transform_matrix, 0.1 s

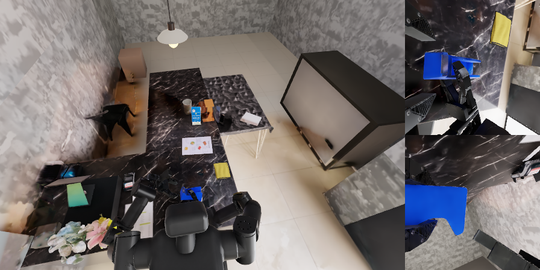R 400 14 129, 89 46 -9, 22 -24 94, 55. L 394 84 216, 0 -65 -76, -98 -17 14, 89. Camera -84 -60 1397, 63 -4 -78, -8 -100 -1
right matrix: -0.411 0.218 0.885 0.400 0.855 -0.244 0.457 0.014 0.316 0.945 -0.086 0.129; gripper: 0.055
left matrix: 0.216 -0.976 0.002 0.394 -0.745 -0.166 -0.646 0.084 0.631 0.138 -0.763 0.216; gripper: 0.089

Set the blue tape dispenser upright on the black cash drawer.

right matrix: -0.412 0.214 0.886 0.401 0.854 -0.248 0.457 0.015 0.318 0.945 -0.080 0.131; gripper: 0.014
left matrix: 0.217 -0.976 0.001 0.394 -0.745 -0.166 -0.646 0.083 0.631 0.139 -0.763 0.216; gripper: 0.088
